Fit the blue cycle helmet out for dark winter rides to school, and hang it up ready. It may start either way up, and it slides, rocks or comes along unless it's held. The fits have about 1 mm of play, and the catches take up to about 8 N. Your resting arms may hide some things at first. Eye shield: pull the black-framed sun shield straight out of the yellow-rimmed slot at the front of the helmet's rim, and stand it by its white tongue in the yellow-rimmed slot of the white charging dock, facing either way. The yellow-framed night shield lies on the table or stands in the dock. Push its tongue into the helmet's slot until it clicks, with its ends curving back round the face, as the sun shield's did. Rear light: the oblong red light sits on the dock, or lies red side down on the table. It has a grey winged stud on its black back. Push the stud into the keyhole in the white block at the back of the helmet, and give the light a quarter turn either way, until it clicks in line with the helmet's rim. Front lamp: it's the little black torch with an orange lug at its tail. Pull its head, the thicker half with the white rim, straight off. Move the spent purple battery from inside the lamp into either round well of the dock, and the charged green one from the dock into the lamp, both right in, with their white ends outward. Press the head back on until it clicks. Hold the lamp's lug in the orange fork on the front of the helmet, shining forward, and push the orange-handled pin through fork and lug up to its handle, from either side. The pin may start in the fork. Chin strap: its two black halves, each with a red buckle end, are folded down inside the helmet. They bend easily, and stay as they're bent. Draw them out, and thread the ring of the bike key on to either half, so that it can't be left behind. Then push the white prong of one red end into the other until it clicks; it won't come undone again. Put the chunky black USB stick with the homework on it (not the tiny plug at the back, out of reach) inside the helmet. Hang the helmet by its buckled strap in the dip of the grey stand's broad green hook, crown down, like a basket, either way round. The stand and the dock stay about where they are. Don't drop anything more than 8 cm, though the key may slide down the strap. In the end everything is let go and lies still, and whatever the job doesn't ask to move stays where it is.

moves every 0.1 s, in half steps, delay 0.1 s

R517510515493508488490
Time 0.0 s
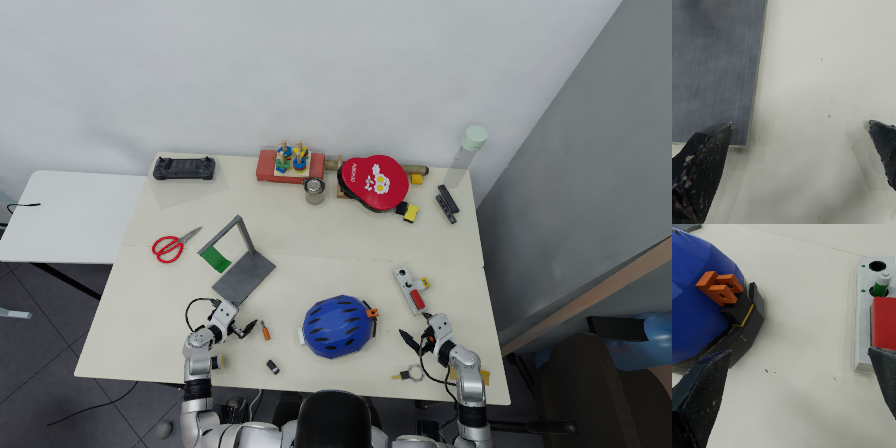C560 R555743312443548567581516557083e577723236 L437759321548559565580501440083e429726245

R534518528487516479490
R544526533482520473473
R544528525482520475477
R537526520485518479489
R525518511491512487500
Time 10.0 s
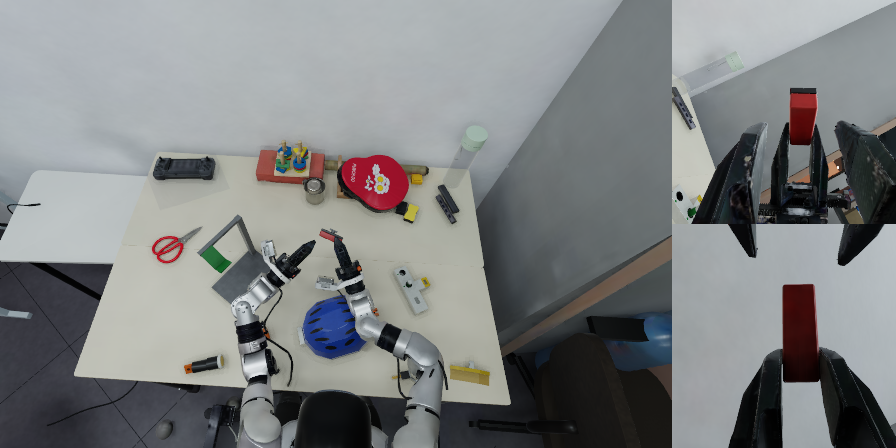C560 R502695351463456582497413452020e552706281 L489697348571467563502413452041e456725279

R500482500 L515488491504506498500
R502488502 L514488493
R502494502 L510492495
R502496502 L506492498
L504496498
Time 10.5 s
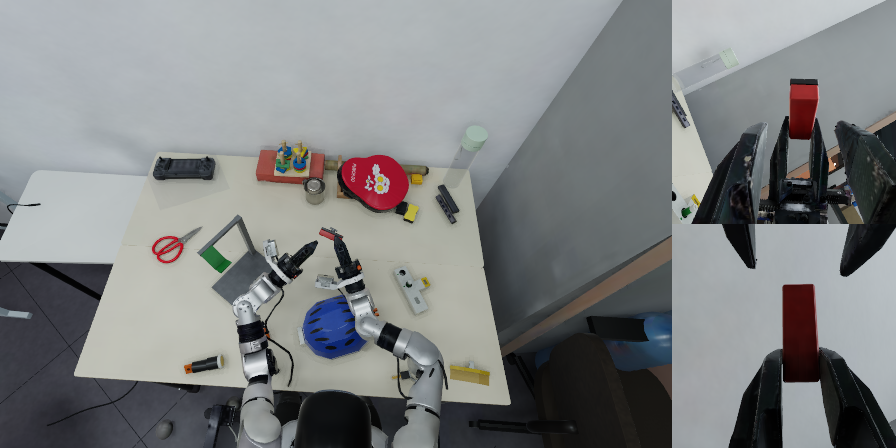C560 R502693351463455581496414450020e551706282 L491696348572466561500413450041e457725279

hold
hold
hold
hold
L513496509500502500500
L525492514500504500500
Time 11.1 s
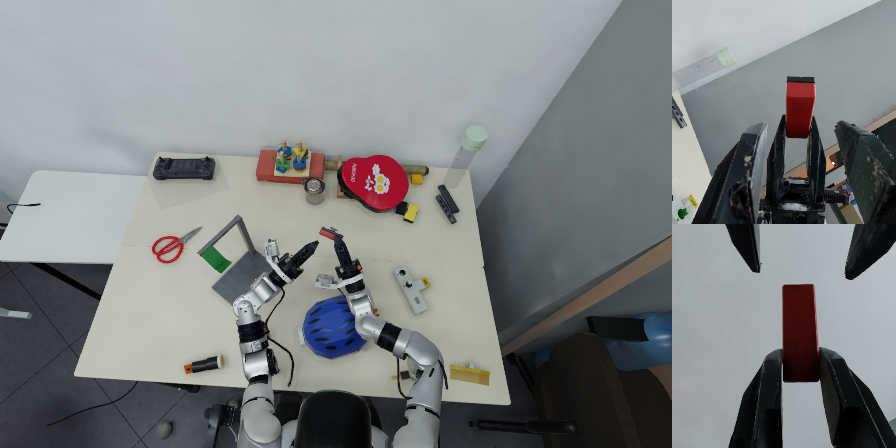C560 R502693351463454581496414450020e551706282 L492694347572464560499414450041e457724279

L529494518498506502500
L525502516
L519504515498504502500
L513502511
L513504511
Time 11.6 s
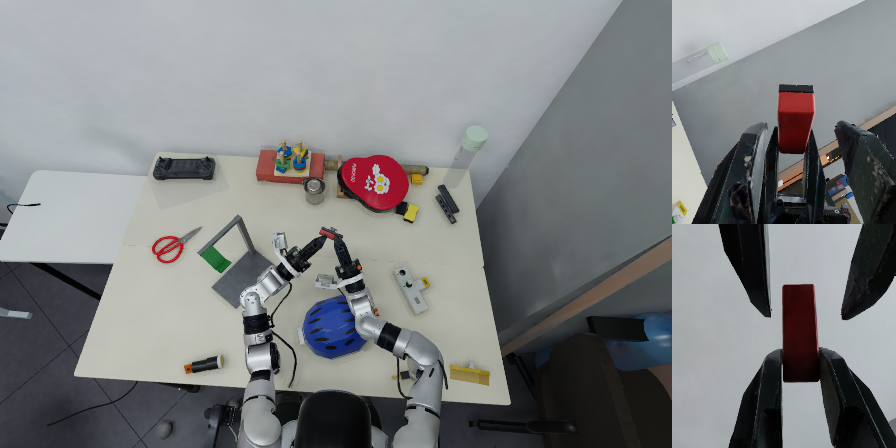C560 R502693351463454581496414450020e551706282 L497692350574464556497414450041e459720282

L511500511
L513500511
L513498511
L509500509500500502468
L504502506500500502468
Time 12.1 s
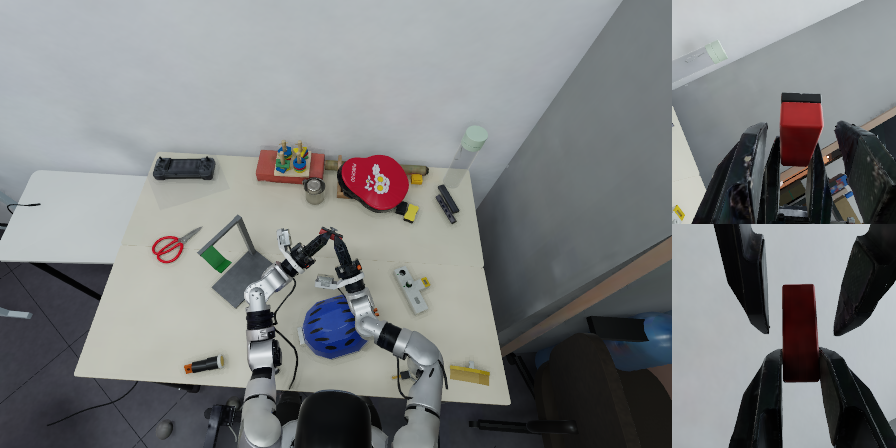C560 R502693351463454581496414450020e551706282 L500691352574464556497414450027e460718284

L500506504498500502482
L500502500500500502491
L500502500500500502491
L500500500500500502491
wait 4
R500500500500500500521
R500500500500500500521
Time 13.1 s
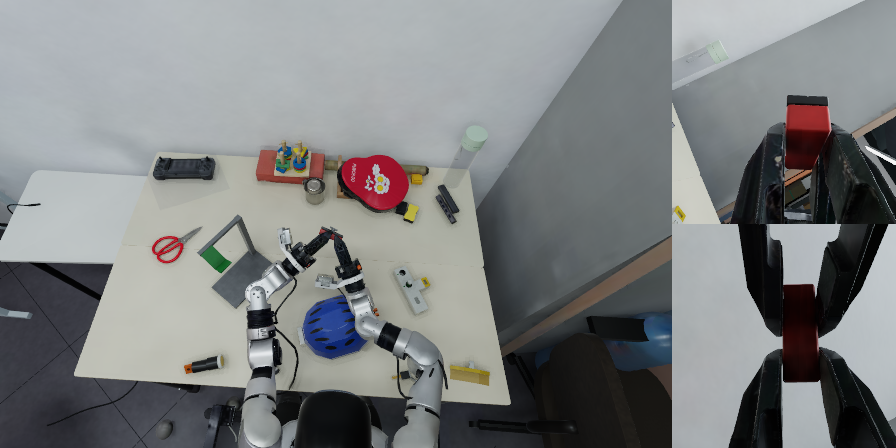C560 R502693351463454581496414449026e551706282 L500692353575465557498413450019e460717284

R500500500500500500514
hold
hold
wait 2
R511514475
R523530452
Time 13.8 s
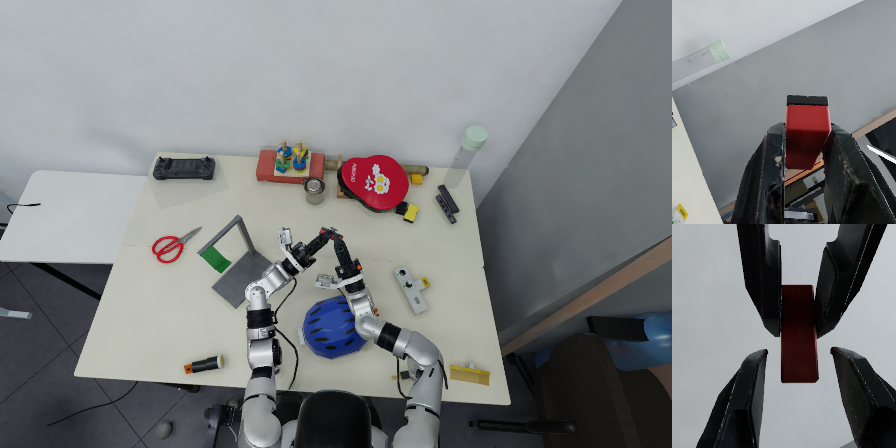C560 R502693350464454581496414450039e553706281 L500692353575465557498413450019e460717284

R515524457
R500506474507488488500
R497496488512480475500
R499500488514476465500 L497514480505504514490
R497504486514474463500 L494528460508510528490
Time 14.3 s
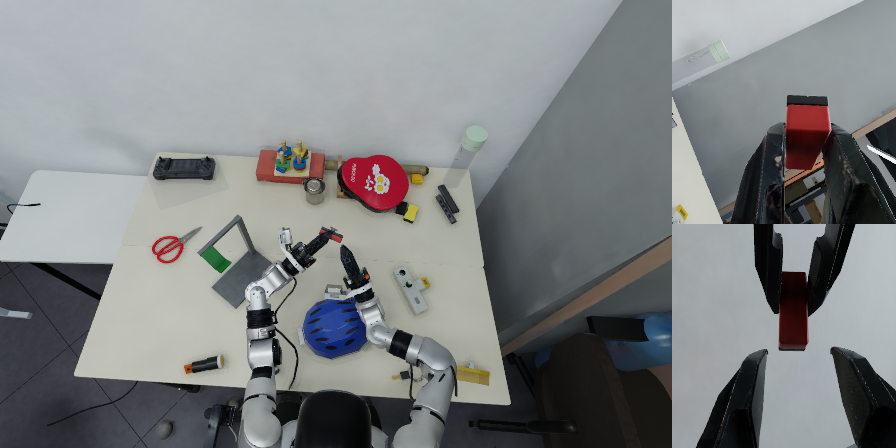C560 R506695345452455575490417444039e560704278 L499692352575466557499414449019e458718283

R501508484514474463500 L491540444510514539490
R505512482514474463500 L488544441511516541490
R509516479514474463500 L482546439513516541490
R513518479512474463500 L478548439512518539490
R515518477512474463500 L470552442513516541490
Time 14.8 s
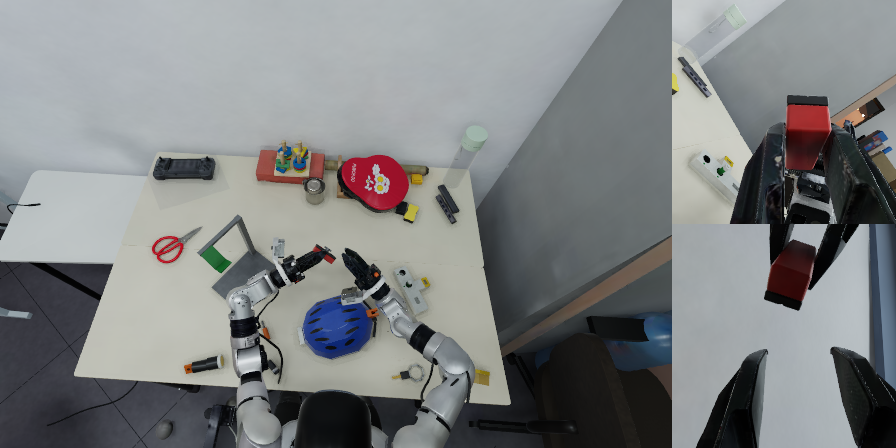C560 R507696341427464558481429432039e566697276 L495700340588486545518422440019e450719279

R519520477512476463500 L464554442512516539490
R513516485507486476500 L476538461508510526490
R515518487507488476500 L472538464509510523490
R519516485508484473500 L459542460512510525490
R521514489509488477500 L458538469511508523490
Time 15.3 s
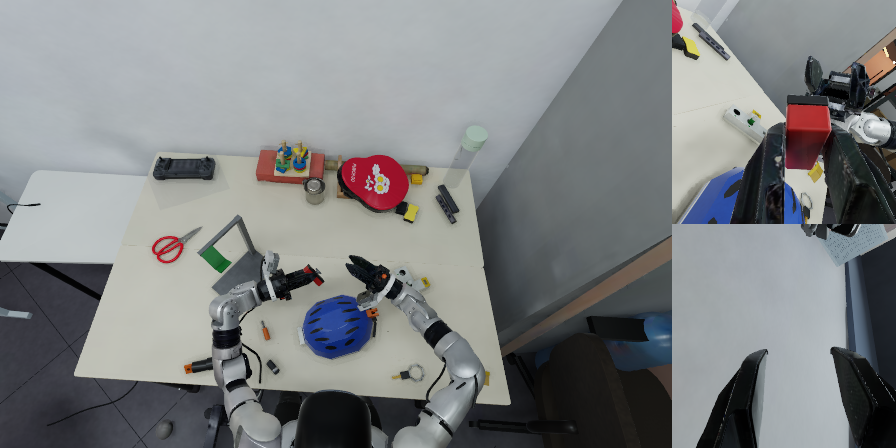C560 R510699336413477543477440423039e568692274 L487709329593503536529433431019e440719274

R521518489507488478500 L458534469513508521490
R521518487509486475500 L448538467513508521490
R523518489509488475500 L444540467513506523490
R523520489509488477500 L444536469515508521490
R523520487509488477500 L438536468519508521490
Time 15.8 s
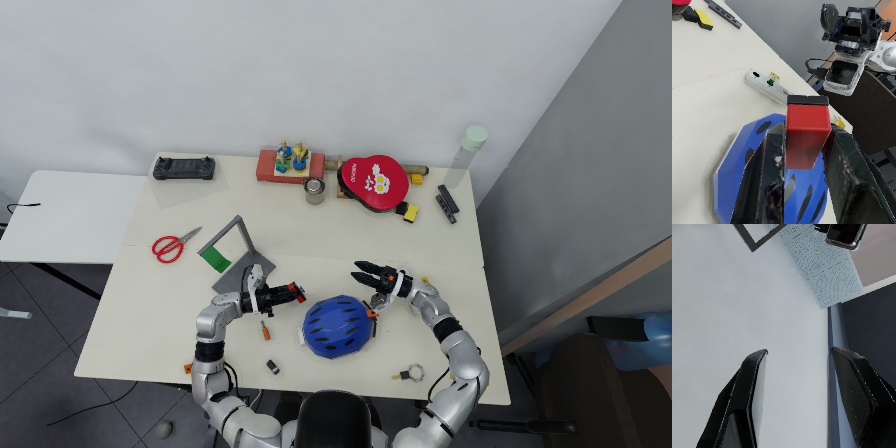C560 R513702332405491531477450417039e569689274 L478717321595515528531445423019e431717265

R525518486509488475500 L432538468519508521490
R525520486509488475500 L430536468521506521490
R525522488509488475500 L428534468523506521490
R525524488509488475500 L424534471523504523490
R527526486510486473500 L424532469528502526490
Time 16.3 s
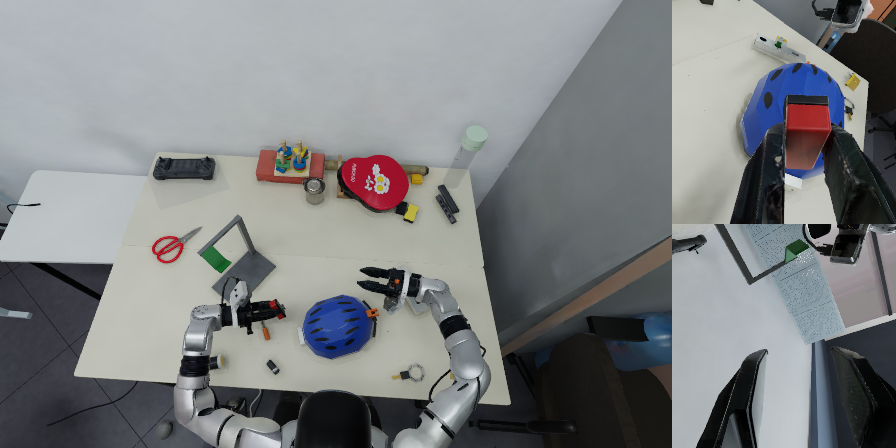C560 R517706328402506520479460410039e569687274 L465726312594525523531461413019e426715255

R529530484512484469500 L426536464530498528490
R523524489509488475500 L444522475525498522490
R525526488511488475500 L473512478526494526490e483478447
R527532486512484471500 L488514473526490530490e484474433
R531538484516480465500 L518510467526484532490
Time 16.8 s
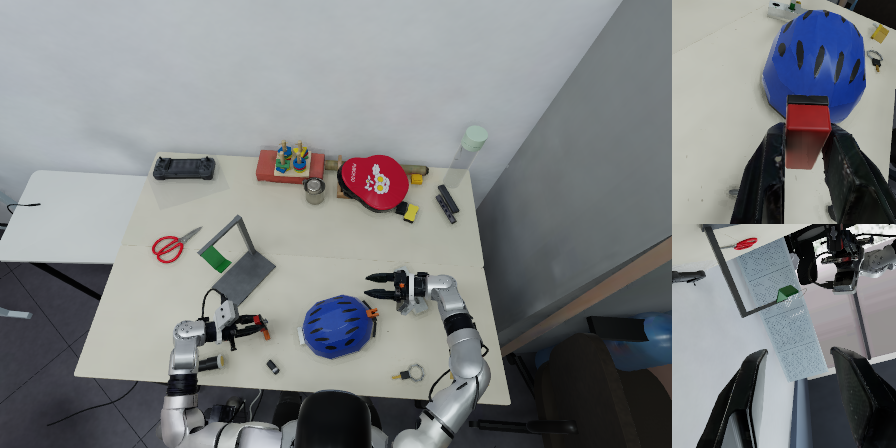C560 R521712324403525508485472405039e568685274 L456734304587539528538481409019e423714244

R531542484518480463500 L541494475530482534490
R533546486518480463500 L529486488522486525490
R531548488516478463500 L508486502513492513490
R531548490516478463500 L489494509504492506490
R532548492518478463500 L484502505500494504490
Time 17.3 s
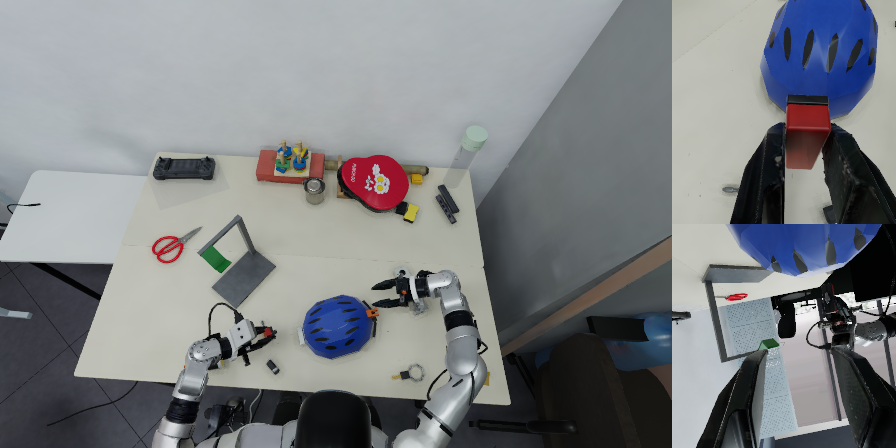C560 R527721320413550494498486401039e566685276 L463733301580546539544499410019e421711235

R532552492518478463500 L484502503500494502490
R530554494518478463500 L484502503500494502490
R528554496516480465500 L486502503
R524548501514482469500 L492502502
R520540503512486475500 L494502502
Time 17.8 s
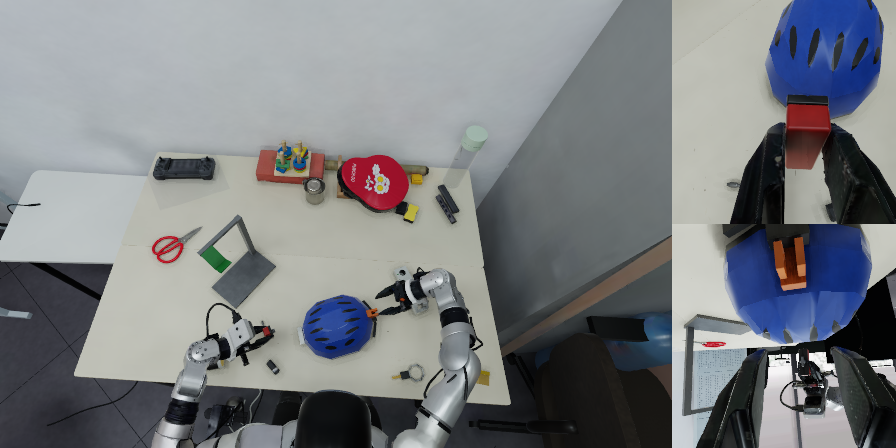C560 R531732317431571486515496401039e563686278 L461733301579547540546499411019e421711234

R518534505511490479500 L496502500
R518530505507494484500
R516526505505496488500
R516522505505496488500
R514520505505496488500e488498507
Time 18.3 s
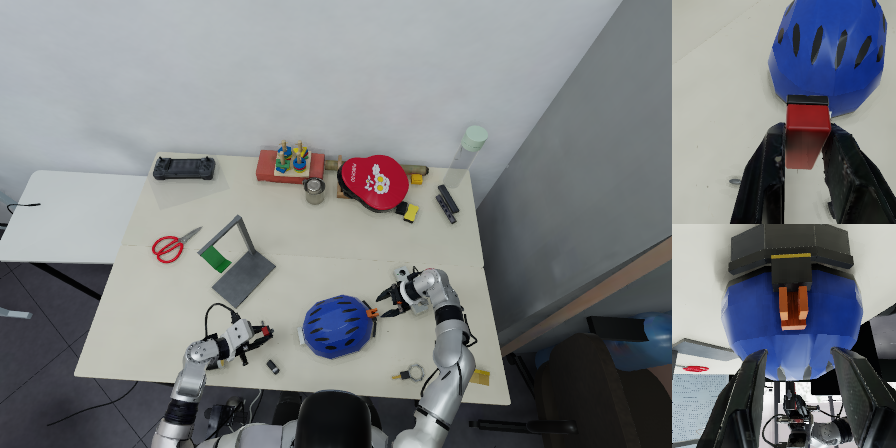C560 R532737317440579485523499403039e561688279 L461733301578547541547499411019e421711234

R514522503505496488500
R512516505505498492500
R512508507504502496500
R508504507
R508502505
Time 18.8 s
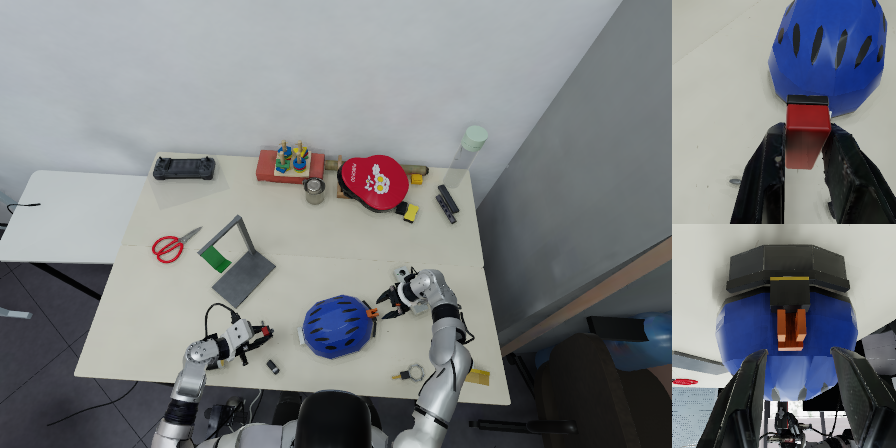C560 R533740317445582485527500404039e560688280 L461733301578547541547499412019e421711234

R508502504
R508502504
R508500505
R506500506
R504502502
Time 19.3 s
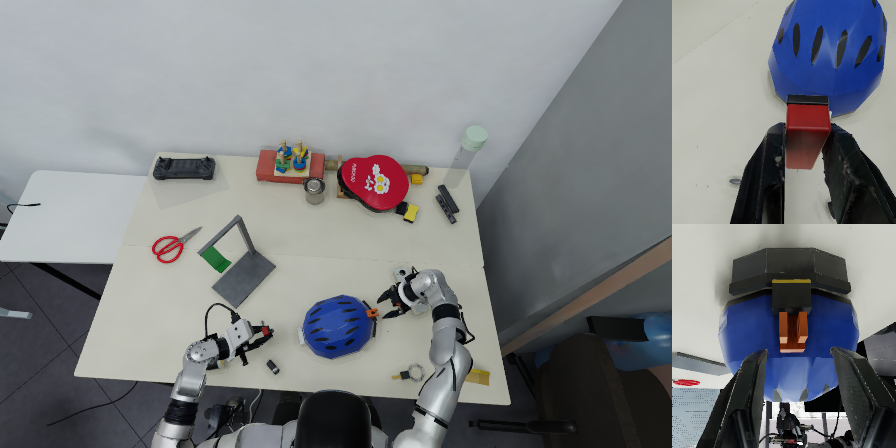C560 R534740318445582486526500403039e560688280 L461733301578547541547499412019e421711234

hold
hold
hold
hold
R492512498
R486522499
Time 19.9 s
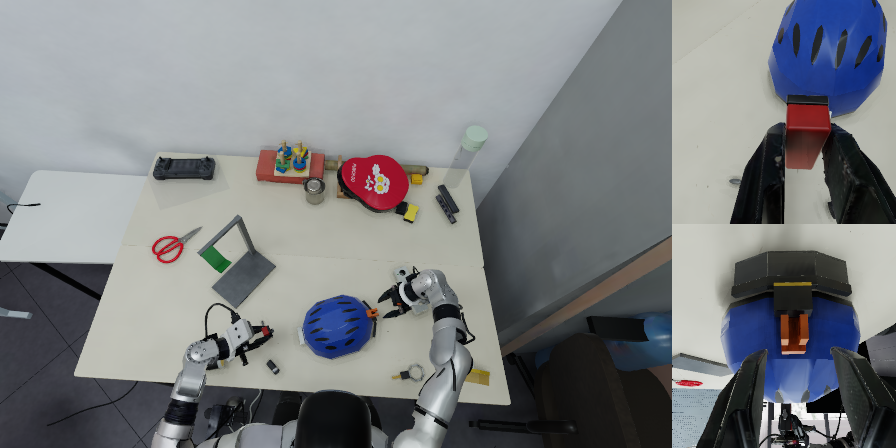C560 R534741318445582486525501403039e560688280 L461733301578547541547499412019e421711234

R484526499
R486524497500500498500
R490518499
R492518496
R492516498
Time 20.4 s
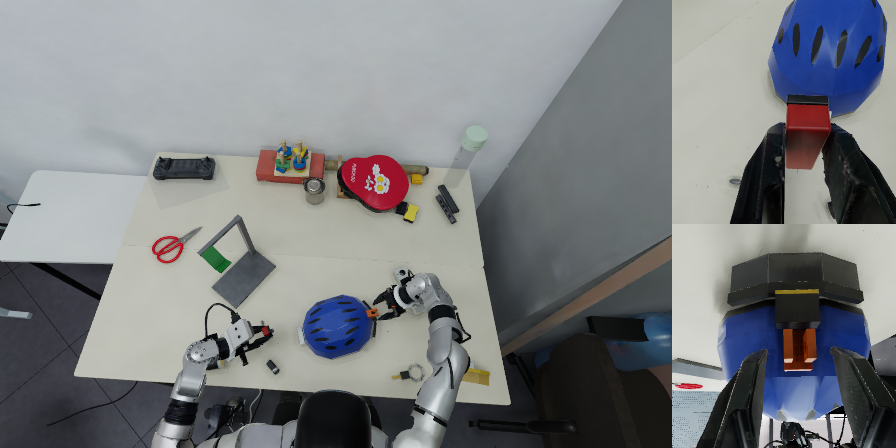C560 R531745318444582487525501403039e559690281 L461733301578547541547499411019e421711234

R492516496
R492516495
R494512496498500498469
R498508496498500498469
R500504498498500498483
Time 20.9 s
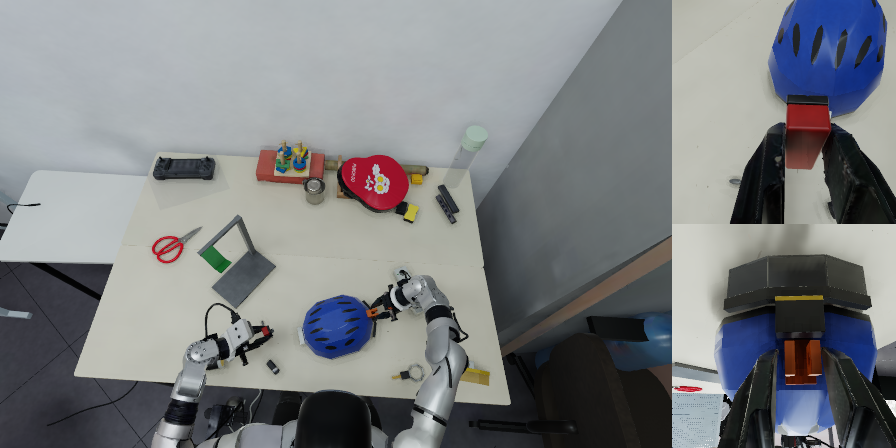C560 R529748317444582486525501403019e558690281 L461733301578547541547499411019e421711234

R500502500500500498491
R500502500500500498491
R500502500500500498491
hold
hold
hold
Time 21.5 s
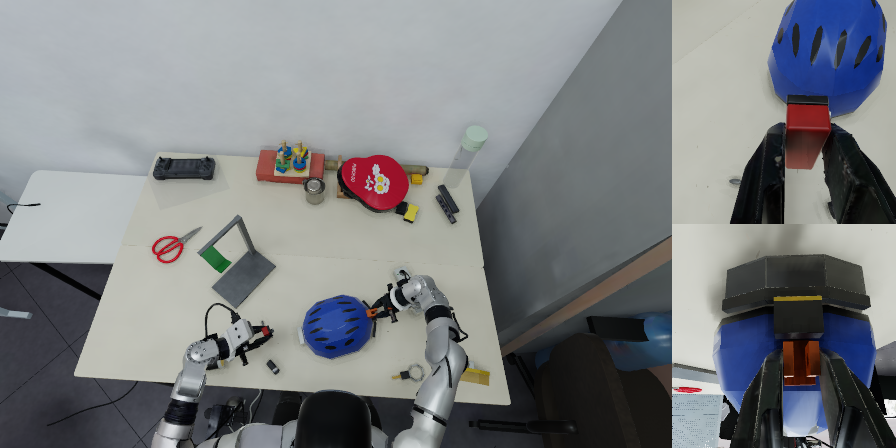C560 R529748317445582486524500403019e558690281 L461733301578547541547499411019e421711234

hold
R500492504492512502490
R500484508484526505490
R499478512479538509490
R497474512479542513490
R495470516479540515490
R491468517481540517490
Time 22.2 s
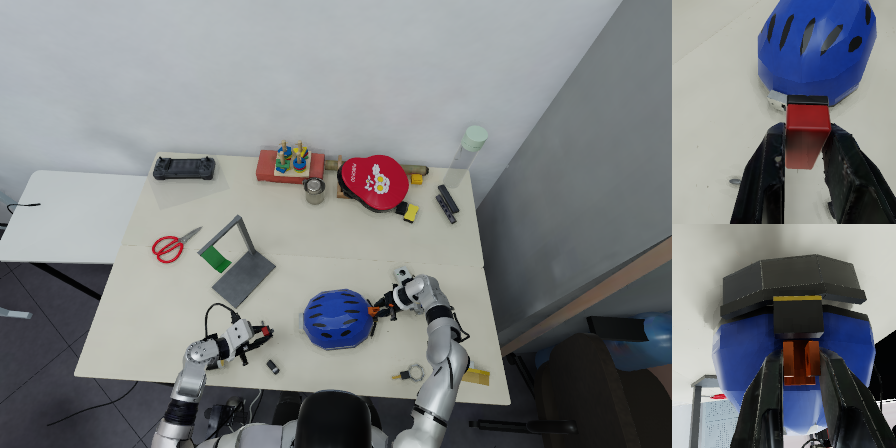C560 R531747318441580489499486401019e559689281 L461733301578547541547499411019e421711234

R487466517481538517490
R487466515479538519490
R485464515479536519490
R487462515479536519490
R487462513479536519490
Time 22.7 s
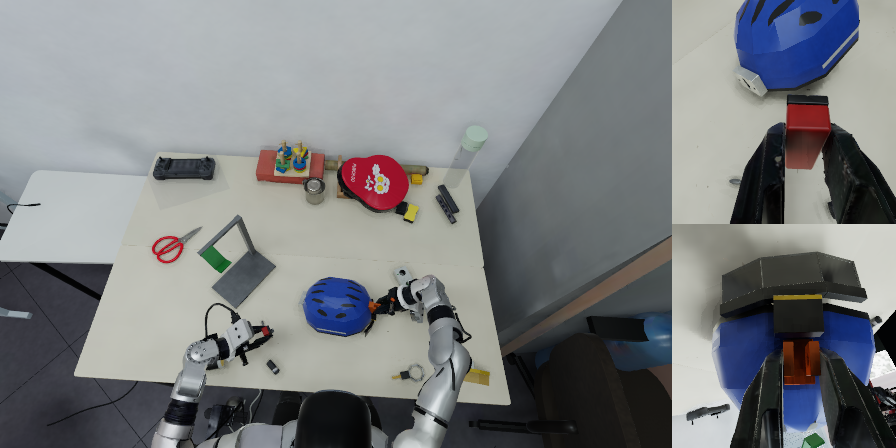C560 R530745320433574494472467410019e560688280 L461733301578547541547499411019e421711234

R485460513481536521490
R483460511479536521490
R483458511479534523490
R483458511477534523490
R483458511477534523490
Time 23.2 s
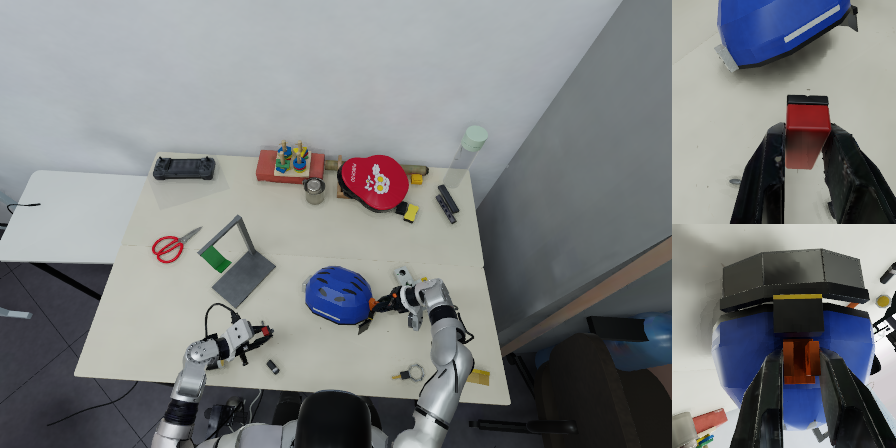C560 R529742321427568500453448429019e560686279 L461733301578547541547499411019e421711234

R483456511477534523490
R485456511479534523490
R485458509477532523490
R480458505475532524490
R478456503476530526490
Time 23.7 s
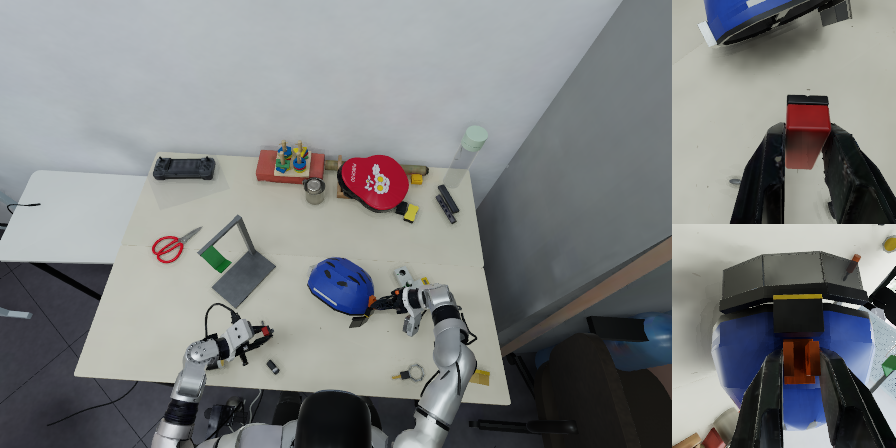C560 R528738321421561506443431455019e561685279 L461733301578547541547499411019e421711234

R480456501474530526490
R480456501474530526490
R478456499474530526490
R476456499472528528490
R476456497472526528490
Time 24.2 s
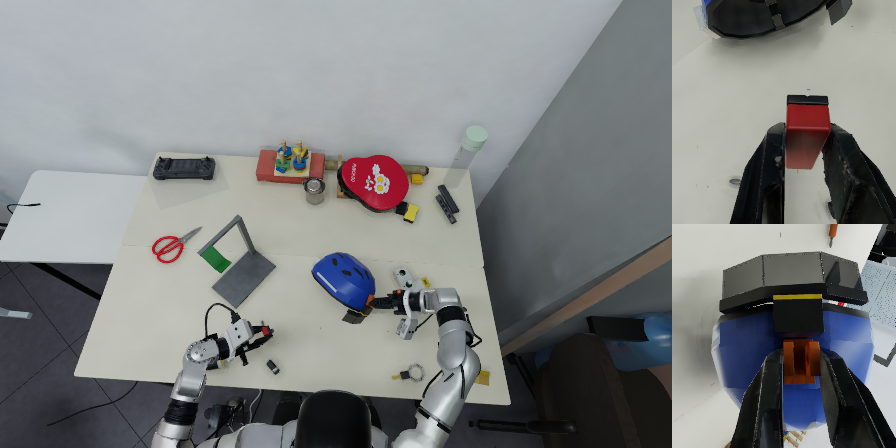C560 R526734320418555513443419486019e563684277 L461733301578547541547499411019e421711234

R474456496470526528490e517502489
R474456494470526528490e521502487
R471454492470526530490
R469454490468524530490
R469454490468524532490
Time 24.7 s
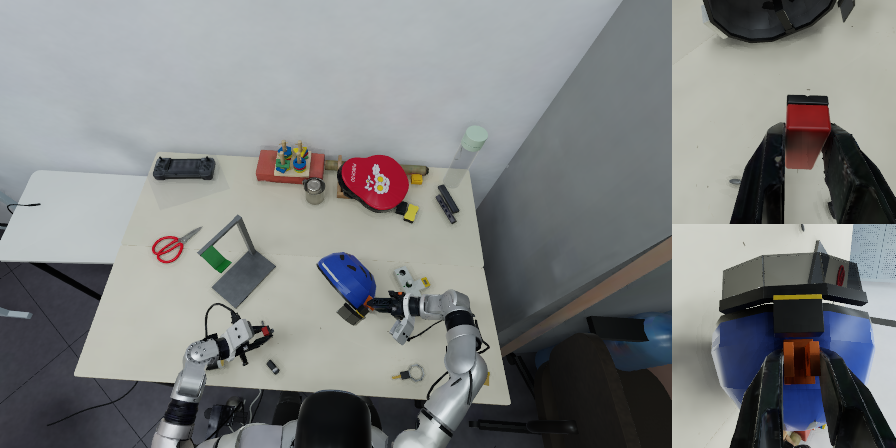C560 R524730317415549517454413518019e566683275 L461733301578547541547499411019e421711234

R471452492468524530490
R473450492468524530490
R473448492466524530490
R474448494466524532490
R476448493466524532490e519490479
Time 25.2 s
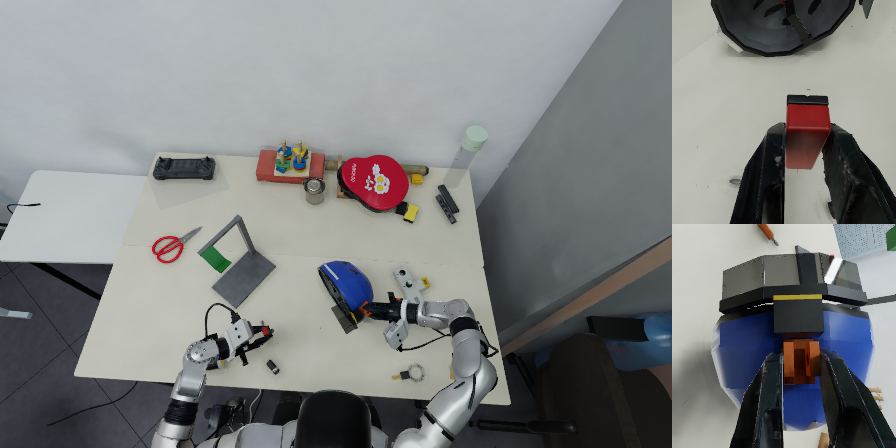C560 R520726313412545517468419549019e569680272 L461733301578547541547499411019e421711234

R478448495466524530490e523494477
R476448495466522530490
R471448492464518528490
R473448490464516528490
R482450495464518528490e520496475
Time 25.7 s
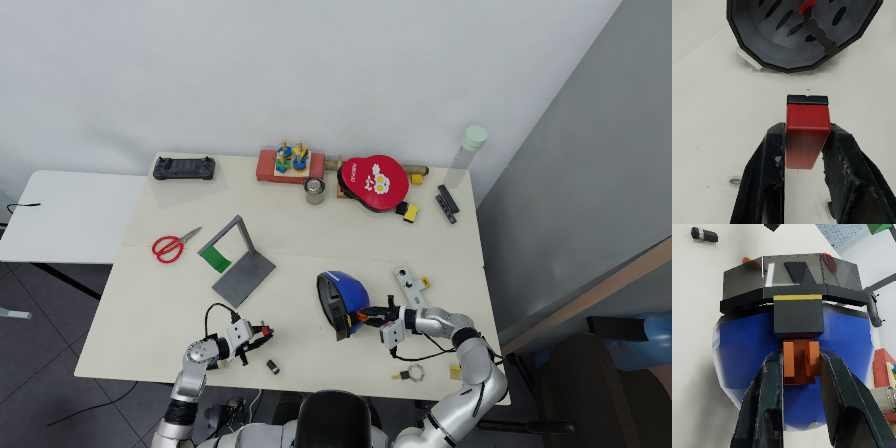C560 R517721308410540516484436575019e572677268 L461733301578547541547499411019e421711234

R484454497462518526490e524504470
R484456495461516524490
R482458493461510520490
R490464495459508519490
R498470502459510519490e509506487
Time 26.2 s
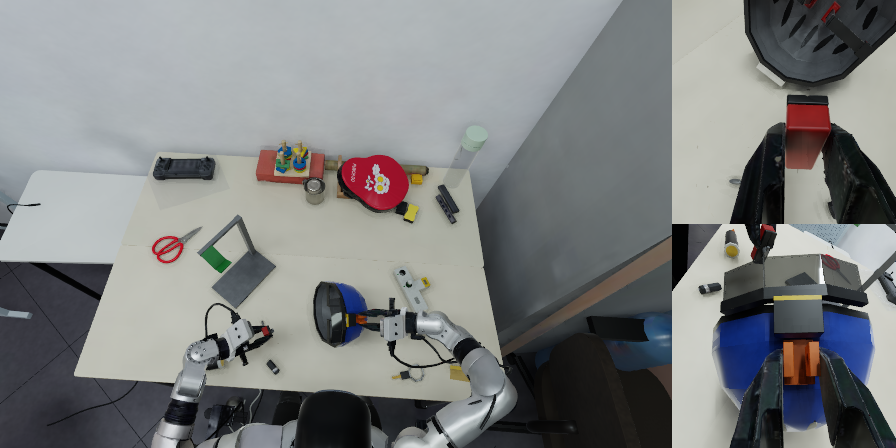C560 R516717305407536512498462593019e574677264 L461733301578547541547499411019e421711234

R505476510467510516490e509512491
R505480514477506511490
R503480514483502509490
R505484516483502509490
R505484516487504509490
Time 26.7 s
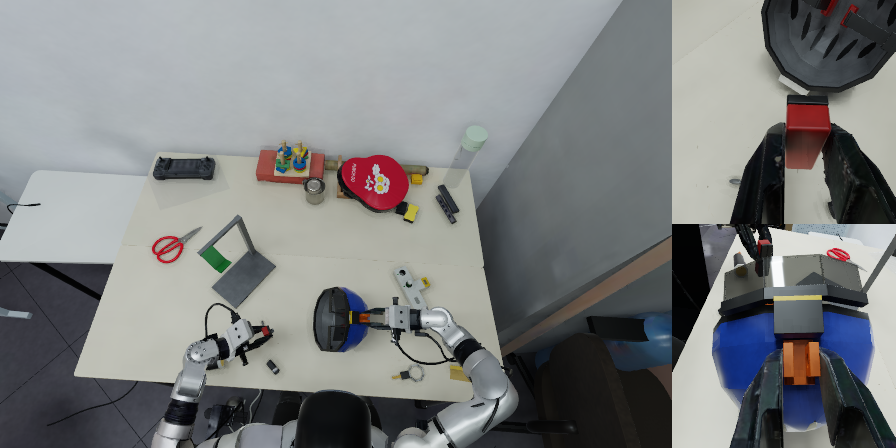C560 R519717307406534509503484599019e575678263 L461733301578547541547499411019e421711234

R501484512495502508490
R496484508500502506490
R494484506502502506490
R494484506502502506490
R494484506502502506490
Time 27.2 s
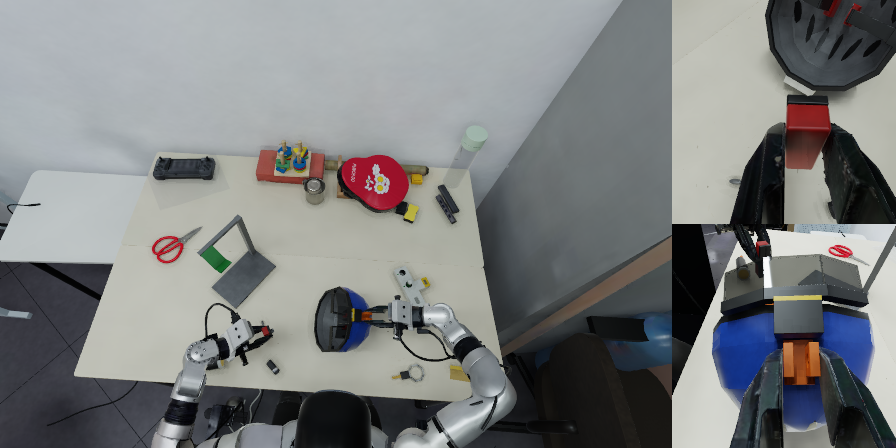C560 R520717307406533508504488599019e575678264 L461733301578547541547499411019e421711234

R494484506504502506490
R494486504504502506490
R496488504504502506490
R498490504
R500494502
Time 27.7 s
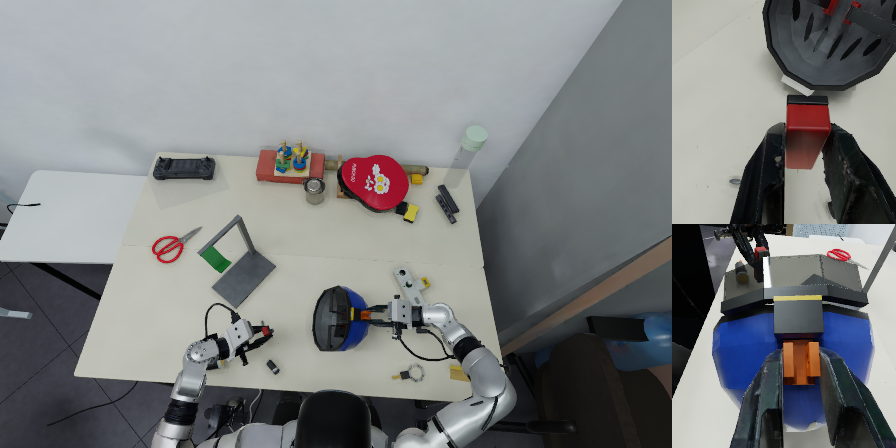C560 R519715308405531508504488599019e575678264 L461733301578547541547499411019e421711234

hold
hold
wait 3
R514526505492502495490
R529554510483502491490
R525548509484502493490
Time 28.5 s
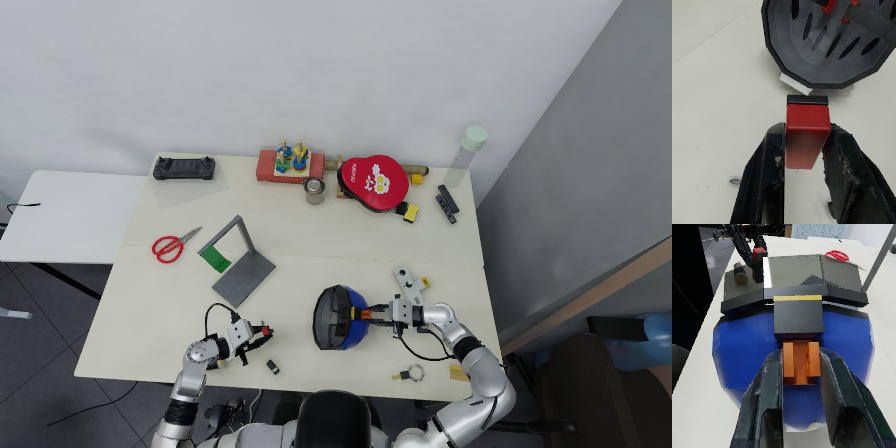C560 R521717309405531508505490599019e575679265 L461733301578547541547499411020e421711234

R529544508481504489506
R539556508473506484500
R545566507475504480500
R542568503481500481500
R540564502487496481500e499532510
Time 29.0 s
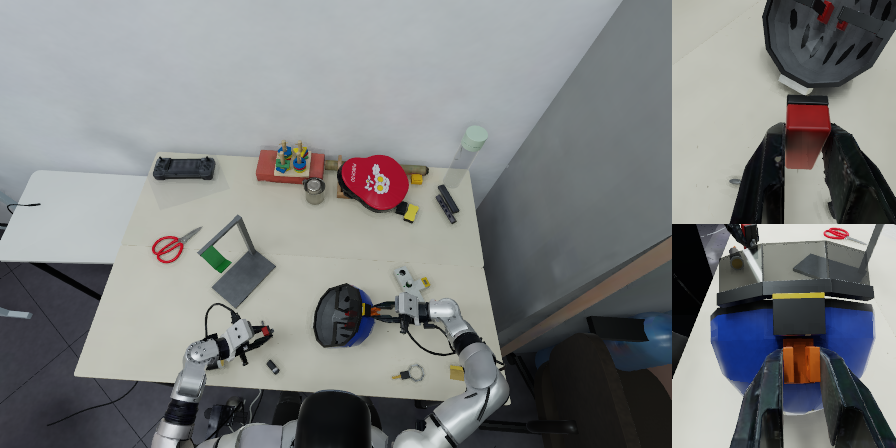C560 R527724312407537507507497600019e573683268 L461733301578547541547499411020e421711234

R538558502489496481500e499532510
R536562500489496477500
R534560496489494477500
R534562496489496477500
R532560496489496479500
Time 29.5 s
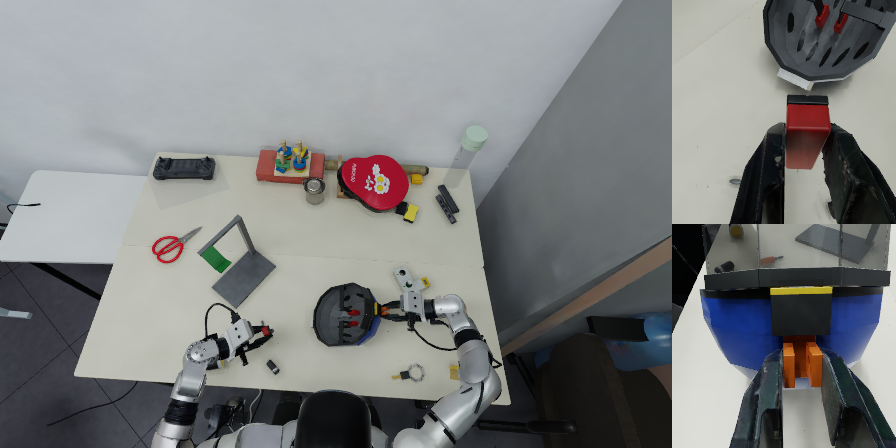C560 R533731314411545504502497600019e572688270 L461733301578547541547499411020e421711234

R530558496489496479500
R528558496489496479500
R528556494491496479500
R526556492491496479500
R524558493489498479500
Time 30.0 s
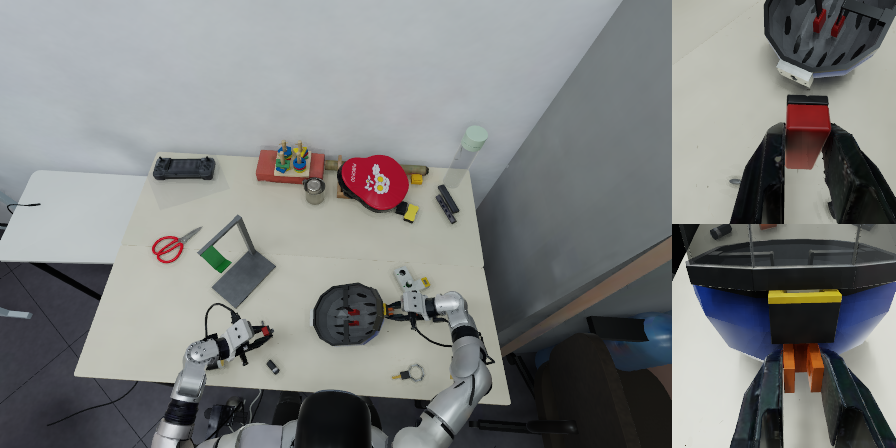C560 R537738315415553501499496600019e570693273 L461733301578547541547499411020e421711235

R523562491489498479500
R521562489489496477500 L513512511500512498490
R521562487489496477500 L525522520502524496490
R519562485489496477500 L532534524500532496490
R519566483489496477500 L531544520496532498490
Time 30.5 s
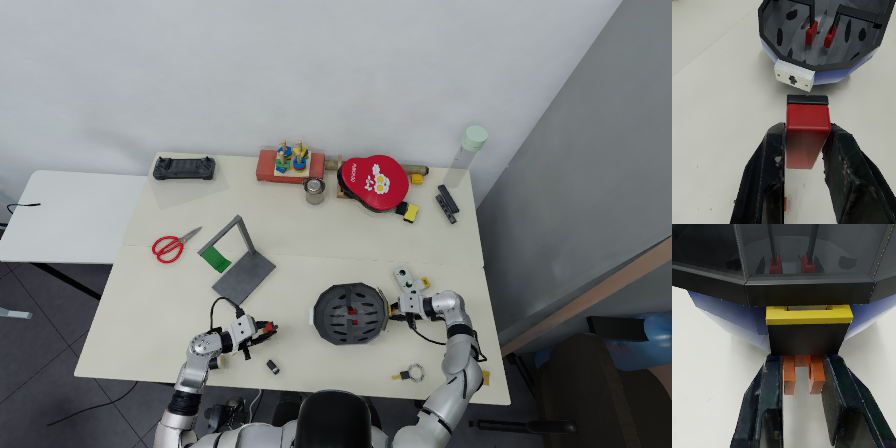C560 R538746317421561500497496600019e568697275 L465734305584543533536502407020e422713241

R515552483489496483500 L529546516496530498490
R515538481489498487500 L525542512496526498490
R515530481487498489500 L519536509496522500490
R513526481487498489500 L510522505498514500490
R513526481487498489490 L508518505498512500490
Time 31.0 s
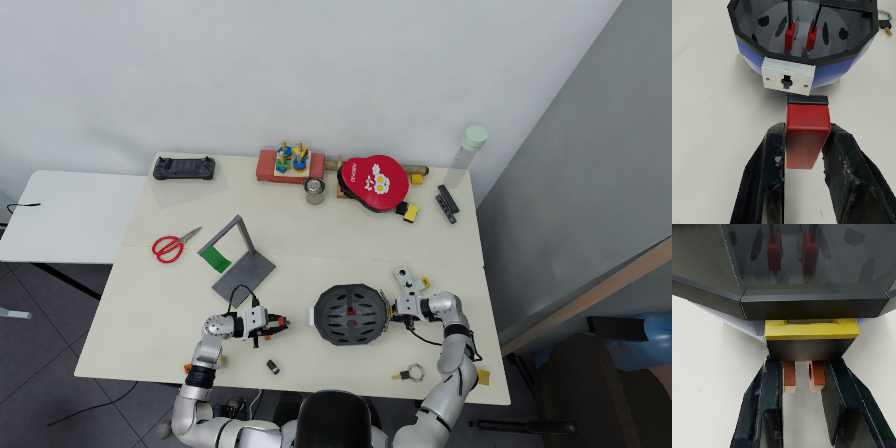C560 R538749317423564500495495600019e566700275 L470741308589542517518500402020e426718252

R513526479485500489490 L510512505500512500490
R511522481487500491490 L513510509500512500490
R511522483490498493490 L510512507500510500490
R509518485492496495490 L510510507500510500490
R507514486494498494490 L510510507500512500490e508494526
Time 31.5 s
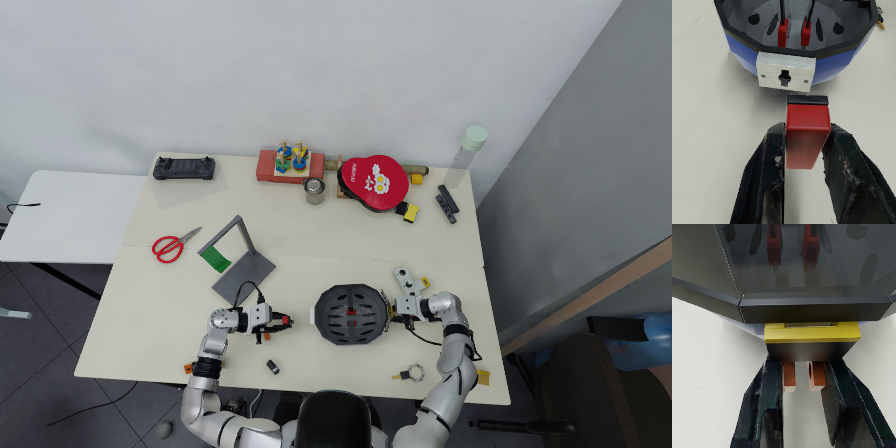C560 R539751317425566499496497600019e566700276 L473744310591541510511499401020e428720256

R505508486494498496490 L508506505502510500490e503490520
R503508488 L506502502
L504498500
L502492504
L502492504
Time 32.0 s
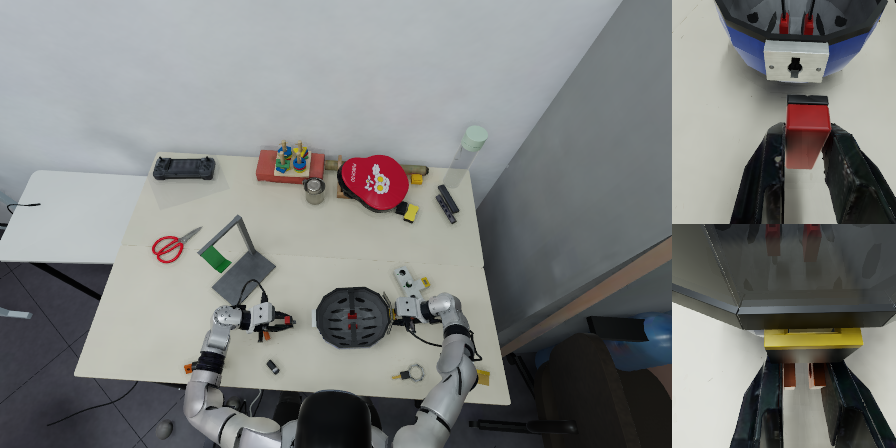C560 R540753315426567496495500600019e566700275 L473746310591541506507499400020e429720259

R498496502 L504492504
R496496504 L502494502
R496496504 L502496500
R498496504
R498496504
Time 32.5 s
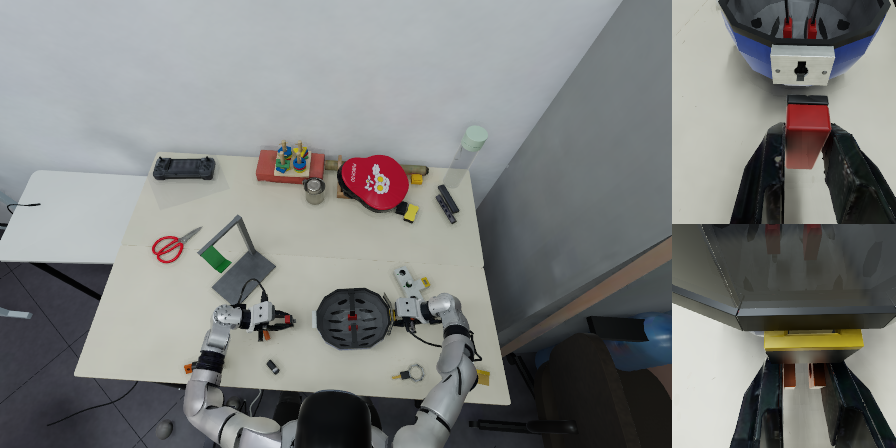C560 R540753314426568495495501600019e566700275 L474745311591541506507500400020e429720259

R498496504
R498496504
R498498502
hold
L502508502498500496490
R498498504 L506516504496502494490
R498496504 L514514503
R500496502 L518508501
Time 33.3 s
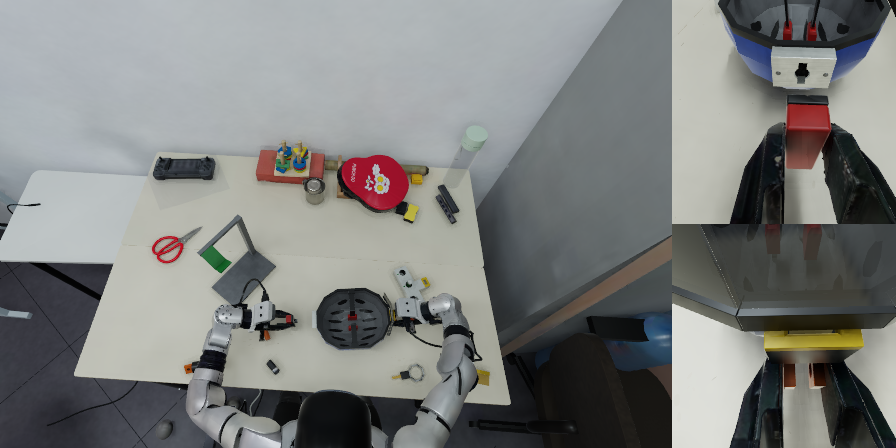C560 R540753314426568495495501600019e566700275 L475746311593538505506498400020e430721260

R500498502 L522506501
L526504500
R500498504 L526504500e498494504
L522502501e498492504
L520500501
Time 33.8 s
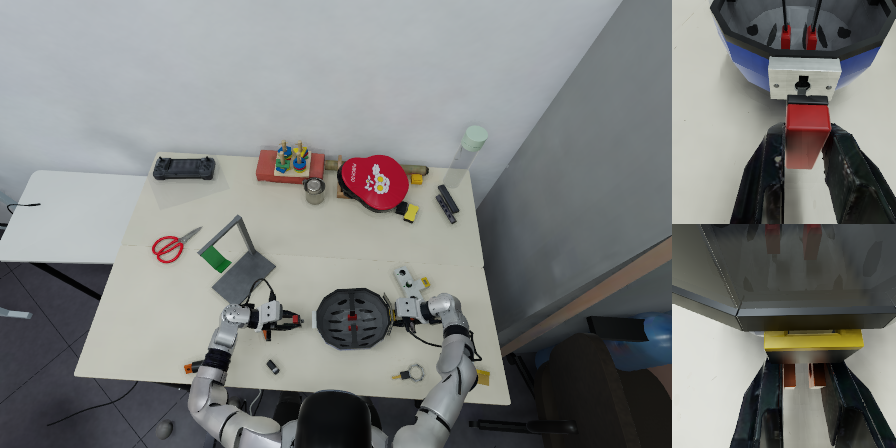C560 R540753314427568495495501600019e566700275 L480746311592539504505498400020e431721261

L520500501
L520500503
L520498501
L514498501
L508500502
